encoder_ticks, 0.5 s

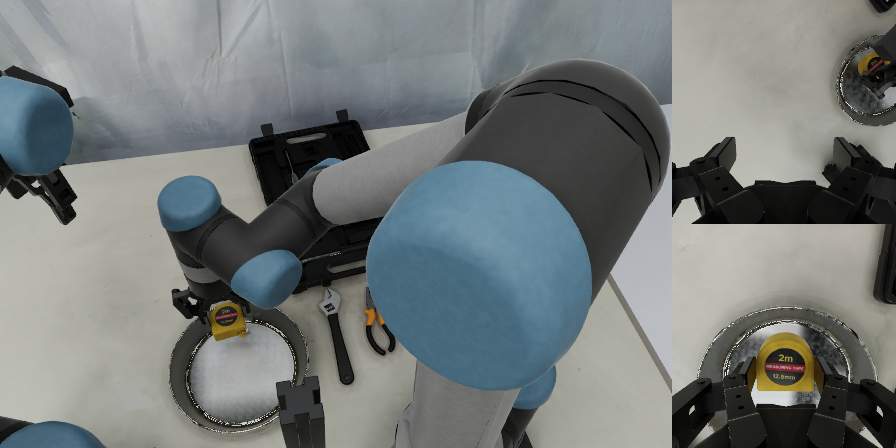R joints -143 -84 132 -138 -90 34, 242 75 99, 0 0 -100, 6 -100 0, 52. L joints -205 -116 116 -88 -90 18, 328 272 336, -3 1 -100, -68 -73 1, 85. Camera -200 -3 883, 59 -15 -80, -23 -97 1
423,1090,3552,479,1026,2431,52,-280,728,3368,1042,1023,2251,85

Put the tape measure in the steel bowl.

474,1170,3582,370,1027,2483,12,-280,728,3368,1042,1023,2251,85
